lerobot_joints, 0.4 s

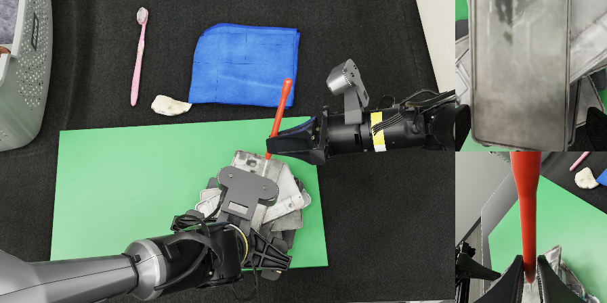R joints 11 112 -52 -89 -66 80, 325 -71 108, 9 94 -31, 66 -29 -69, 11. L joints -63 108 -62 26 37 -63, 199 -6 53, 31 -12 -94, -40 -92 -1, 94. Camera -4 -6 854, 39 1 -92, -6 -100 -3
{"right_j1.pos": 11.5, "right_j2.pos": 112.1, "right_j3.pos": -52.1, "right_j4.pos": -89.1, "right_j5.pos": -65.7, "right_j6.pos": 80.2, "right_grip.pos": 10, "left_j1.pos": -63.4, "left_j2.pos": 108.3, "left_j3.pos": -62.4, "left_j4.pos": 26.0, "left_j5.pos": 37.4, "left_j6.pos": -62.7, "left_grip.pos": 88}

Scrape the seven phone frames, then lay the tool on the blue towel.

{"right_j1.pos": 11.7, "right_j2.pos": 113.9, "right_j3.pos": -51.8, "right_j4.pos": -88.3, "right_j5.pos": -65.8, "right_j6.pos": 78.3, "right_grip.pos": 0, "left_j1.pos": -63.6, "left_j2.pos": 108.2, "left_j3.pos": -62.3, "left_j4.pos": 26.4, "left_j5.pos": 37.4, "left_j6.pos": -63.0, "left_grip.pos": 61}
